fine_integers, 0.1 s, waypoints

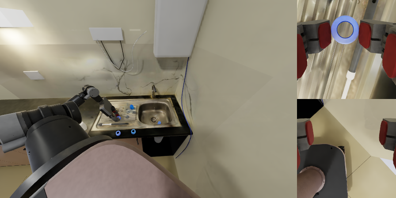R 224 -261 -109, 41 -4 -91, -9 -100 0, 106. L 299 602 63, 23 -16 -96, -60 -80 0, 40. Base. Head 35 42. Camera 63 43 802, 61 43 -67, 58 -81 0
22420,-26065,-10859,30507,-1440,6645,10600,29941,60206,6332,28735,-9574,4122,4038,0,0,0,6085,7321

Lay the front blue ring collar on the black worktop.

22365,-26086,-10876,30539,-1474,6631,10587,24658,60396,5711,28773,-9628,4001,4010,-3,-1,-6,6064,7321
